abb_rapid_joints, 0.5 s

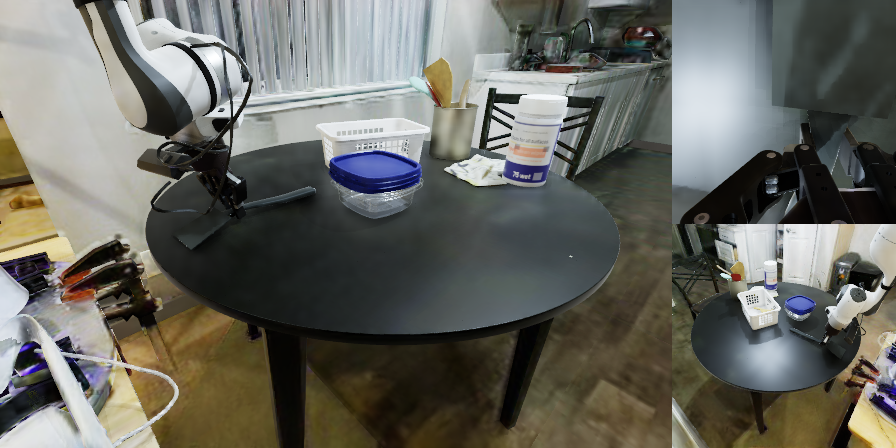R joints 0 18 -5 -146 -109 182 97, 411 47 22, 26 -1 -96, -14 99 -5, 23. Camera 137 -560 314, 60 65 -46, 73 -69 -2
MoveAbsJ [0.1,18.4,-4.9,-145.7,-109.0,182.1,97.2], vmax, fine, tool0;
g_MoveTo 22.6;

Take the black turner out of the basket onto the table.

MoveAbsJ [0.4,17.8,-5.3,-146.3,-108.7,182.2,96.8], vmax, fine, tool0;
g_MoveTo 55.4;
